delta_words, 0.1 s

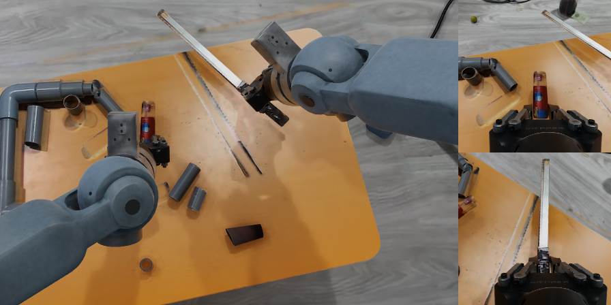R 33 1038 416, -31 90 29, 67 -1 74, 20. L -136 1037 331, 0 85 52, 100 0 0, 24. Camera 1084, 0 96 28, 100 0 0

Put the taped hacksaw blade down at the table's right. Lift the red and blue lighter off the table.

R right 18 up 3 near 16 cw 2 close 20 L right 4 up 5 cw 4 close 24
